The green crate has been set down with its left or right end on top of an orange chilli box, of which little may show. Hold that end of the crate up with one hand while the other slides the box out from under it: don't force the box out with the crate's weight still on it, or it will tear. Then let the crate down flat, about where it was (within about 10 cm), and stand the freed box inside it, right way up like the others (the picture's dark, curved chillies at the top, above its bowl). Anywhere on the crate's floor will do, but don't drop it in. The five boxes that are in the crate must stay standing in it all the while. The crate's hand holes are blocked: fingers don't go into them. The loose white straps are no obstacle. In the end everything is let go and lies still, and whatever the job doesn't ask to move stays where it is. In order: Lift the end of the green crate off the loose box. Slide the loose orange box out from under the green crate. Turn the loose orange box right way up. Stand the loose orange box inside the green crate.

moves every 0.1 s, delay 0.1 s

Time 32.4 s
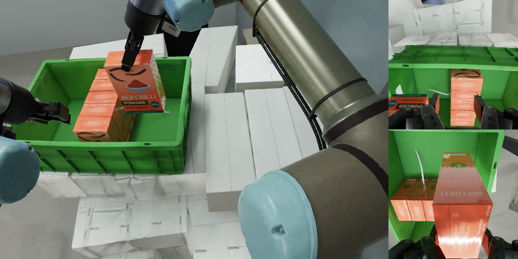C553 R444614392449586503494500400059 L408617350504589544400502506052

R490564506
R499566501
R500563502
R500563501
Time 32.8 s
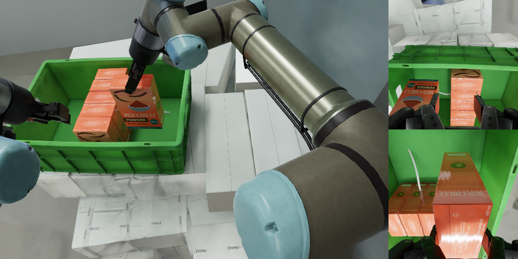C553 R440638394448585503492499400059 L408617350504589544400502506052

R500562501
R500556501
R500551500
R500542500
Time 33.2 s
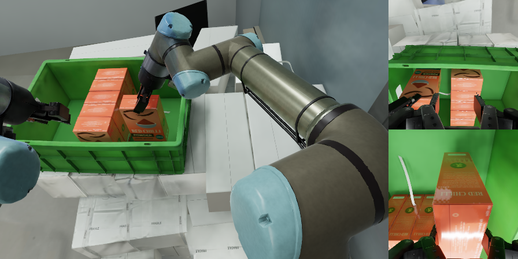C553 R440659394448585503492499400059 L408617350504589544400502506052

R500536500
R500525500
R500519500
R500509500
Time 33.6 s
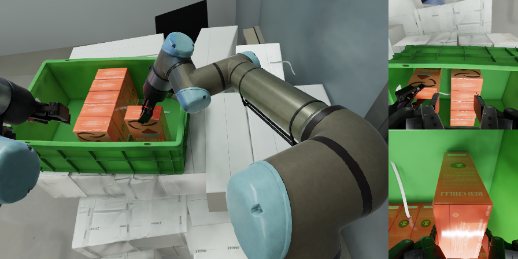C553 R440670394448585503492499400059 L408617350504589544400502506052

R500505500
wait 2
R500502500
R500504500
R500503500500500500529
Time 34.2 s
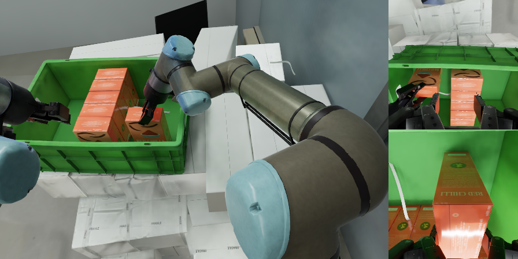C553 R440672394448585503492499400059 L408617350504589544400502506052

R500502500500500500529
R500501500500500500529
R500501500500500500521
R501501499500500500508
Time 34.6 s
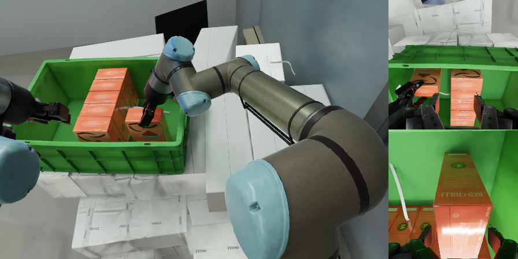C553 R440673395448585503492499400084 L408617350504589544400502506052

hold
hold
R500498501
hold
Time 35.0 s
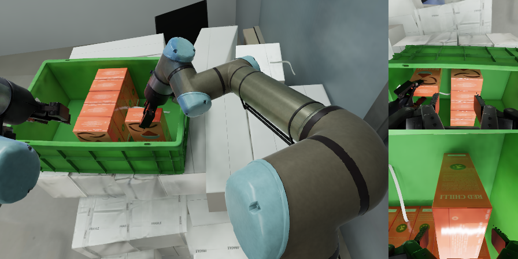C553 R440673394448585503492499400087 L408617350504589544400502506052

hold
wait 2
R500499499
hold
R503489499
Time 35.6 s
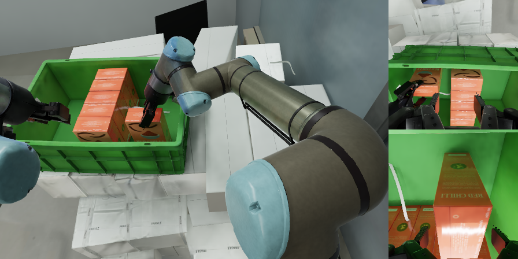C553 R440673394448585504492499400087 L408617350504589544400502506052

R507480499
R515458499
R519445499
R522435498
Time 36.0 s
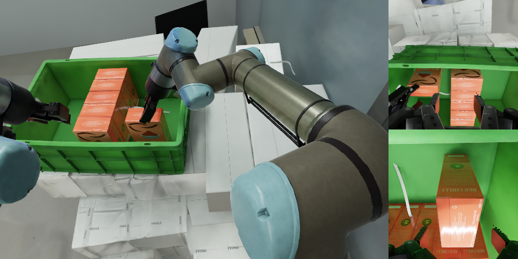C553 R443664394448585503492499400087 L408617350504589544400502506052

R522436498
R518448498
R514461499
R506481500
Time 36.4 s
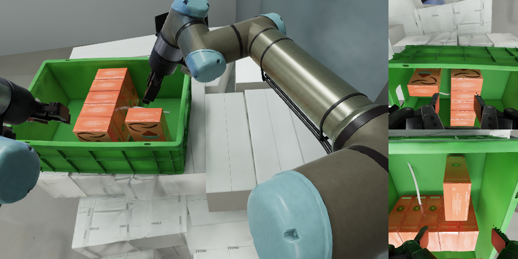C553 R451643394448585503492499400087 L408617350504589544400502506052

R503491500
hold
hold
hold
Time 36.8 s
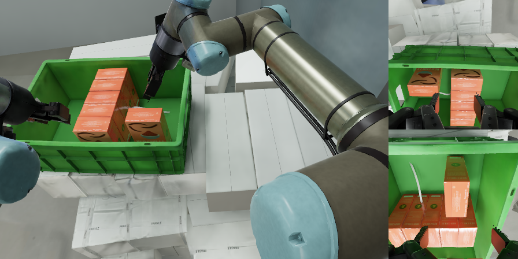C553 R452639393448585503492499400087 L408617350504589544400502506052

hold
hold
hold
hold
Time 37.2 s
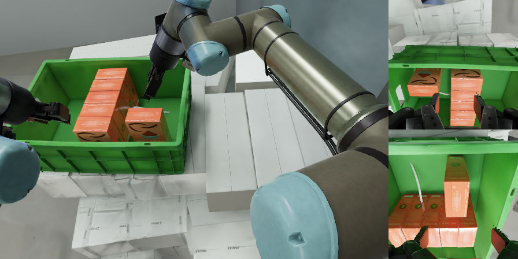C553 R452639394448585503492499400087 L408617350504589544400502506052

hold
hold
hold
hold
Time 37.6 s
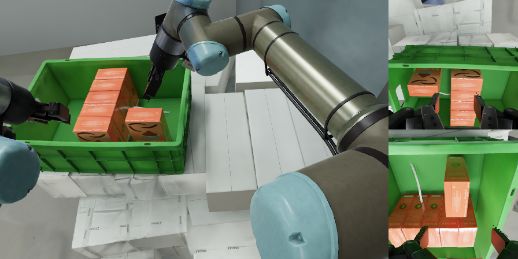C553 R452639394448585503492499400087 L408617350504589544400502506052

hold
hold
hold
hold
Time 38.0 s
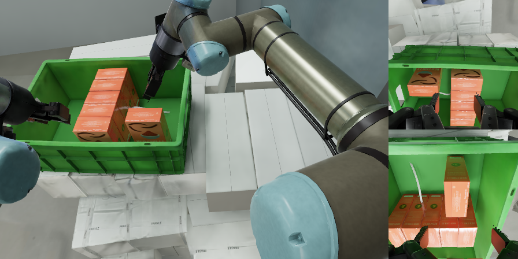C553 R452639393448585503492499400087 L408617350504589544400502506052

done
